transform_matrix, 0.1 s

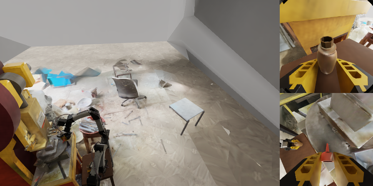R 359 -105 899, 25 59 -76, 95 -32 6, 24. L 127 47 592, 93 -24 -28, -25 -97 0, 39. Camera -389 788 2108, -3 -82 -58, -100 3 0
right matrix: 0.207 0.945 0.253 0.359 0.738 -0.320 0.594 -0.105 0.643 0.064 -0.763 0.899; gripper: 0.024
left matrix: 0.271 -0.248 0.930 0.127 -0.074 -0.969 -0.237 0.047 0.960 -0.004 -0.281 0.592; gripper: 0.039

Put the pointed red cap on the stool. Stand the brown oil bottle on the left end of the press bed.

right matrix: 0.167 0.949 0.267 0.345 0.713 -0.303 0.633 -0.112 0.682 0.084 -0.727 0.925; gripper: 0.020
left matrix: 0.323 -0.270 0.907 0.129 -0.091 -0.963 -0.254 0.026 0.942 0.000 -0.336 0.620; gripper: 0.036
